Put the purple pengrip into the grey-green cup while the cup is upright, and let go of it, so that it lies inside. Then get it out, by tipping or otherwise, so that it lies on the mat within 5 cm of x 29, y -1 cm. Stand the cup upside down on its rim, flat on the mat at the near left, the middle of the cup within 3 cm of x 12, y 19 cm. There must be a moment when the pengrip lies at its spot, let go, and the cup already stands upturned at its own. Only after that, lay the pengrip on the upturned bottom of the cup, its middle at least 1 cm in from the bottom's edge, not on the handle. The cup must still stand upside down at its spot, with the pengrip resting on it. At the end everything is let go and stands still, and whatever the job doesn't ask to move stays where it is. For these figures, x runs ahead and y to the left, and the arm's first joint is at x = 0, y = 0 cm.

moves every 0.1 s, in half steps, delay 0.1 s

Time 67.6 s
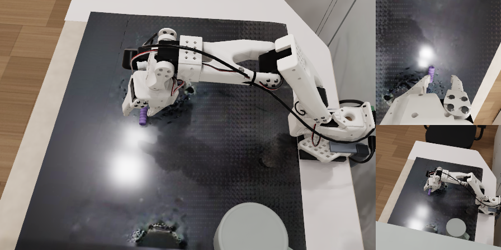C563 R477618317470595501594529514032

R497504522498514498500
R499504520498514500500
R499504520498514500500
R497504520498514500500
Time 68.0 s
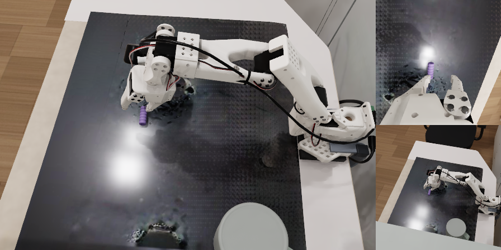C563 R476619320471596503596529507032

R497504518498512500500
R500502512498508500500
R501500506
R499498504
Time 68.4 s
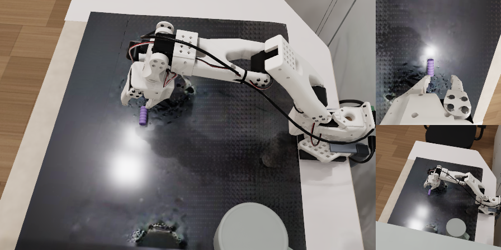C563 R476620322471596503596529501032

R499498504
R499500504
R501498504
R499498504
